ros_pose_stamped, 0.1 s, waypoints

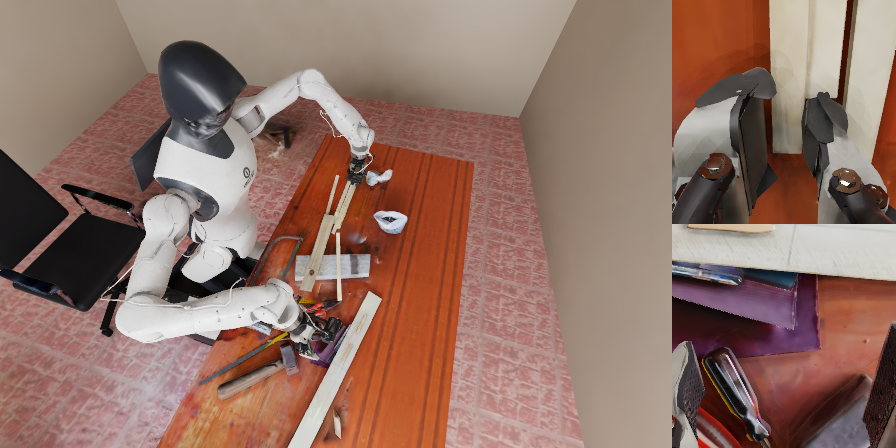R 503 -370 130, 53 -4 -85, -8 -100 0, 78. L 395 450 12, 0 -21 -98, -100 0 0, 13. Camera 654 -681 1170, -19 59 -79, 95 30 0
right_pose: {position: {x: 0.5033, y: -0.3699, z: 0.1298}, orientation: {x: 0.960, y: -0.038, z: 0.276, w: 0.009}}
right_gripper: {position: 0.0781}
left_pose: {position: {x: 0.3953, y: 0.4502, z: 0.0118}, orientation: {x: 0.704, y: -0.703, z: 0.074, w: 0.072}}
left_gripper: {position: 0.0128}

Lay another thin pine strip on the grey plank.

right_pose: {position: {x: 0.5035, y: -0.3696, z: 0.1301}, orientation: {x: 0.960, y: -0.038, z: 0.276, w: 0.009}}
right_gripper: {position: 0.0787}
left_pose: {position: {x: 0.3960, y: 0.4486, z: 0.0136}, orientation: {x: 0.704, y: -0.702, z: 0.076, w: 0.074}}
left_gripper: {position: 0.0000}
